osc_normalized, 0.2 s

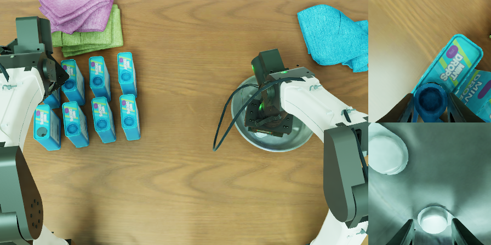R 324 -170 25, -1 0 -100, -19 -98 0, 32. L 393 339 113, 30 31 -90, 71 -71 -1, 29. Camera 28 38 915, 33 -2 -94, 0 -100 2

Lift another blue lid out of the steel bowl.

[-0.003, 0.000, -0.002, 0.000, 0.000, 0.000, 0.31, 0.002, 0.000, -0.001, 0.000, 0.000, 0.000, 0.59]
